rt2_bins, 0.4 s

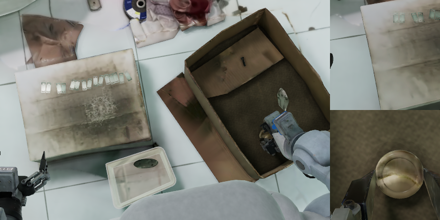R 220 -292 35, 27 11 -96, 40 -92 1, 41. L 273 326 260, 81 -15 -56, -19 -98 0, 101. Camera 103 22 1440, 17 -3 -98, -19 -98 0

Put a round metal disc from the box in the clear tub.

0 124 167 204 126 134 126 186 128 128 128 128 128 128 0
